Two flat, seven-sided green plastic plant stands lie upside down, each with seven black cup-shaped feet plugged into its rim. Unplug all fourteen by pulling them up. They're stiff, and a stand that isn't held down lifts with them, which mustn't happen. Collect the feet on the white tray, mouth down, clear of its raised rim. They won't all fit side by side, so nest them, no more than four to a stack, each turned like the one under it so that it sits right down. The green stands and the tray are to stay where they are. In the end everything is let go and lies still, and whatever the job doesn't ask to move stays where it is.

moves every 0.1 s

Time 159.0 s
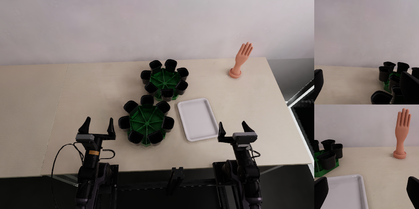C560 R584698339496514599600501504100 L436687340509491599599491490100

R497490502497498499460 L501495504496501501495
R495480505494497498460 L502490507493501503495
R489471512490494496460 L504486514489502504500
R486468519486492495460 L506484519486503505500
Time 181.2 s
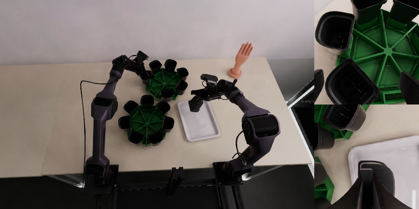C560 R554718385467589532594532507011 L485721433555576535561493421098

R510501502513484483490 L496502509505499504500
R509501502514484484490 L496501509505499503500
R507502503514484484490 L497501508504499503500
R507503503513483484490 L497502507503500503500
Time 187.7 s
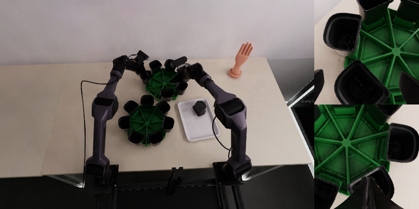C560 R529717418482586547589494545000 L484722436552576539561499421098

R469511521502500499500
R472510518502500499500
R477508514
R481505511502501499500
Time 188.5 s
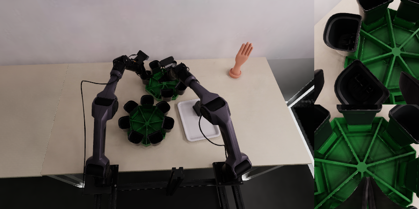C560 R515724425481585549588493546000 L484722436552576539561499421098

R494499504
R494499504502501499500
R494498503
R495498503
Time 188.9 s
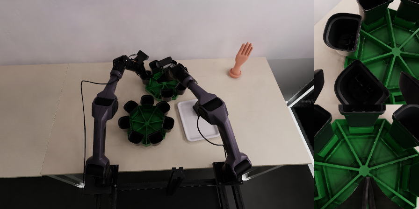C560 R513725427482585550589492546000 L484722436552576539561499421098

R497497503
R499495502
R501495501
R501495501
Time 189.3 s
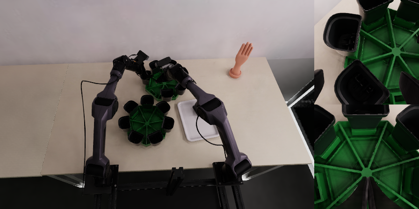C560 R511726427482585550588492546000 L484722436552576539561499421098

R502495501
R502495501
R501496500
R501497500
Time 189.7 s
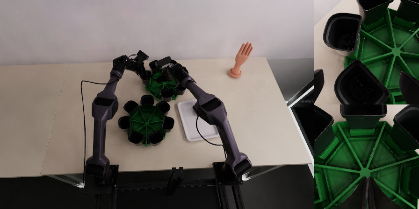C560 R512725427483585550589491545000 L484722436552576539561499421098

R500498500
R500498500
hold
R499504501
R499509503
R497521507 L500505500
R496532510 L500511500
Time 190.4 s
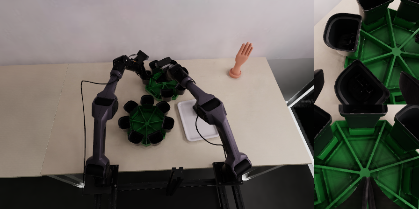C560 R512728428483585550589491545000 L484722436552576539561500421098

R496536512 L500520500
R496534512 L500527499
R497527511 L500528499
R498521510 L500526499
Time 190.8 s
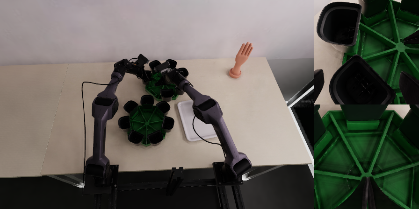C560 R511739430484585549589491545000 L484730436552576539560500420098

R498516508 L501520500
R499513508 L500515500
R499514507 L500509499
R500517506 L500506499
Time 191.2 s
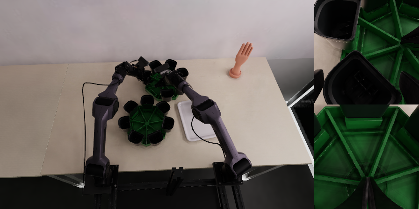C560 R510744431483585550589491545000 L484734436552576539560500420098

R501520504500500500500 L500505499
R502522502 L500503499
R506518497497500498500 L500503499
R509517492494501496500 L500504498
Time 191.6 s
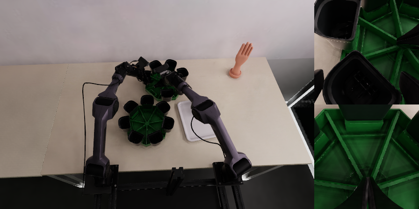C560 R509745433482584551589491546000 L485734436552576539560500420098

R509518491493501496500 L500503499499499499490
R509517492494501496500 L500502499499499500490
R508517493495500497500 L500500500500499500495
R507517494495500497500
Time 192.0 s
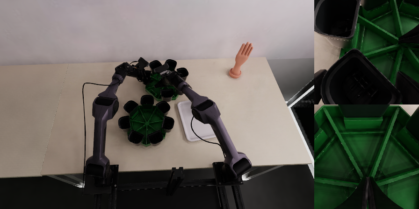C560 R510745432483585550589491545000 L484735436552576539561499421089

R507517494495500497500
R507517494495501497500
R506516495496500498500 L500498500500500500474
R506515495496500498500 L500498500500500500474
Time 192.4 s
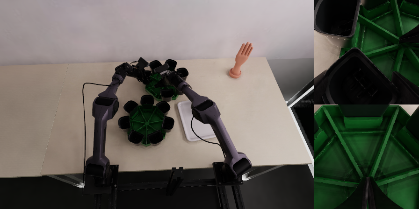C560 R510745432484585550589490545000 L484735436552576539561499421077

R505514495497500498500 L500498500500500500486
R505513496497500498500 L500498500500500500490
R505513496497501498500 L500498500500500500490
R505513496497501498500 L500498500500500500490
R508527492495501497500
R511541489492501496500
R513552487491501495500
R513548488491501495500 L501486503502500499490
R512546488492501495500 L502476505504499498490
